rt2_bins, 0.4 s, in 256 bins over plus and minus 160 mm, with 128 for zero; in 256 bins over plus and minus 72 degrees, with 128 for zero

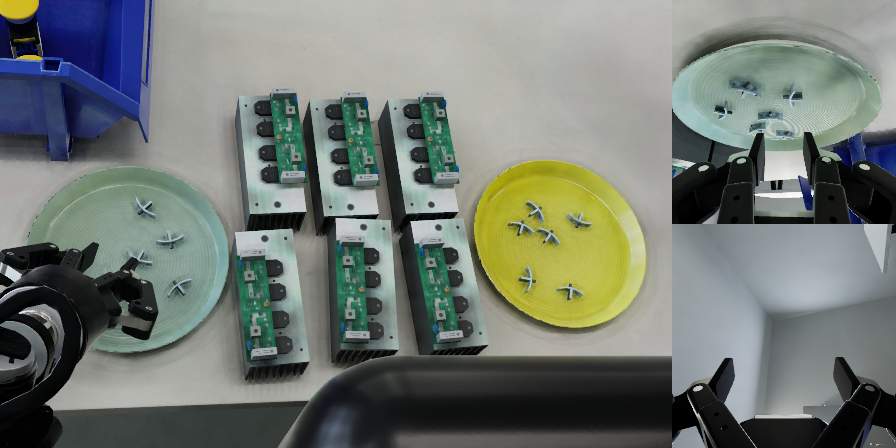R 593 -209 350, 81 54 24, 3 37 -93, 88. L 301 249 55, 62 -26 -74, 39 92 0, 35. Camera -4 201 850, 39 -18 -90, -6 -98 17

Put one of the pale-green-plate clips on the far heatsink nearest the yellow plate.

0 128 128 128 128 128 128 0 144 112 114 128 128 128 158
